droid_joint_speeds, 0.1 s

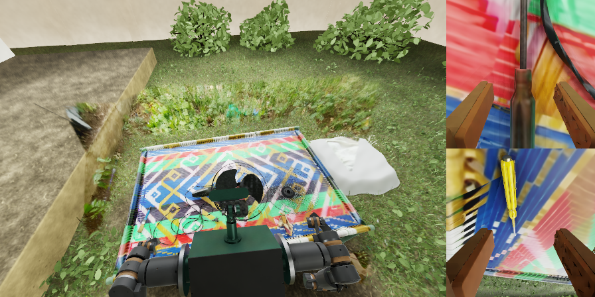R joints 136 -84 100 93 -14 -77 54, 276 -686 99, 22 -38 -90, 89 46 2, 37. L joints -105 -78 90 -113 -3 68 -29, 257 577 33, 24 10 -96, 39 -92 0, 38. Camera -115 33 1442, 68 -3 -73, -8 -100 -3

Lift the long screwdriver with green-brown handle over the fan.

[0.03, -0.05, 0.09, -0.04, -0.08, 0.00, -0.13, 0.49, -0.08, 0.00, 0.03, 0.18, 0.01, -0.09, 0.00, 0.47]
